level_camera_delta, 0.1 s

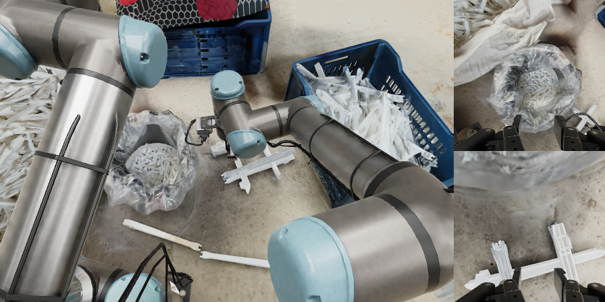R 14 874 470, 5 100 1, -6 0 100, 44. L -228 550 419, 0 100 0, 61 0 79, 44. Camera 963, 0 88 47, 100 0 0

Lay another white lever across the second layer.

R448505405502538522499 L500500500500500500499
